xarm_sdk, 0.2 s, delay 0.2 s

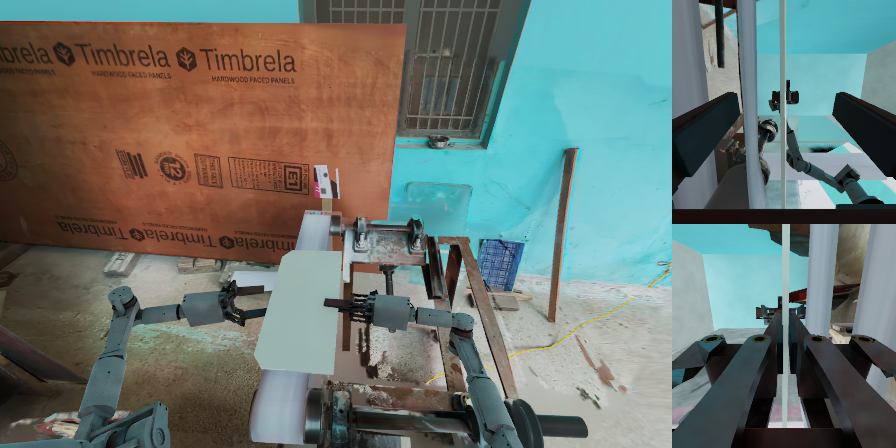R 623 29 901, 14 99 -3, 0 -2 -100, 4. L 630 190 901, 20 -98 0, 0 0 100, 78. Base. Camera 112 -3 1541, 80 3 -60, 3 -100 0
right.set_servo_cartesian([623.5, 28.9, 901.1, -91.4, 0.1, -8.0])
right.set_gripper_position(43)
left.set_servo_cartesian([630.3, 189.6, 900.9, 90.0, 0.0, 11.4])
left.set_gripper_position(849)
base.move(0.0, 0.0, 0.0)

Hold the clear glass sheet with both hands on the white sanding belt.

right.set_servo_cartesian([623.3, 33.9, 901.5, -90.8, 0.0, -8.1])
right.set_gripper_position(0)
left.set_servo_cartesian([630.4, 190.3, 900.0, 90.2, 0.0, 11.4])
base.move(-0.1, 0.0, 0.0)
